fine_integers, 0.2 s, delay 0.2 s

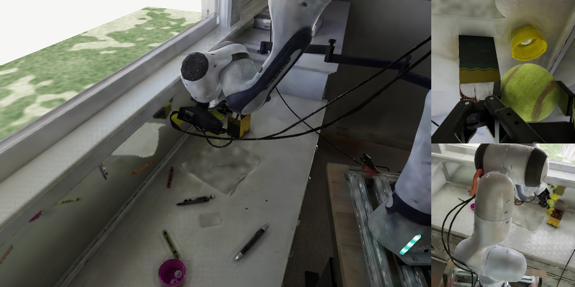R 527 -311 118, -4 -66 -75, 96 -23 15, 63. Camera 378 511 645, 15 -77 -63, -98 -19 0
52694,-31137,11842,20199,15055,-6220,6259

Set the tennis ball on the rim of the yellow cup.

54326,-32086,11690,19993,14585,-6664,2250
